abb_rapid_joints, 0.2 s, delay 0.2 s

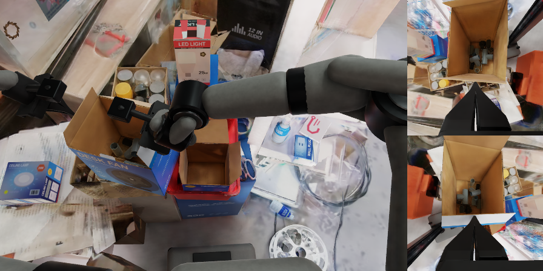R joints -100 16 -86 -106 99 38 15, 350 160 485, 31 43 -85, 93 -33 17, 0. L joints -76 70 -75 -64 33 -41 -83, 417 361 496, 1 -51 -86, -95 27 -17, 0. Camera 44 49 1023, 48 -3 -87, -5 -100 0
T_ROB_R: MoveAbsJ [-99.9,16.0,-86.4,-106.1,98.8,37.6,15.2], vmax, fine, tool0;
T_ROB_R: g_MoveTo 0.0;
T_ROB_L: MoveAbsJ [-75.7,70.2,-74.6,-64.4,33.4,-40.9,-82.7], vmax, fine, tool0;
T_ROB_L: g_MoveTo 0.0;

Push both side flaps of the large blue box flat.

T_ROB_R: MoveAbsJ [-101.2,9.6,-91.9,-100.2,100.5,32.0,13.9], vmax, fine, tool0;
T_ROB_L: MoveAbsJ [-78.1,72.0,-80.6,-73.3,30.6,-36.6,-74.7], vmax, fine, tool0;
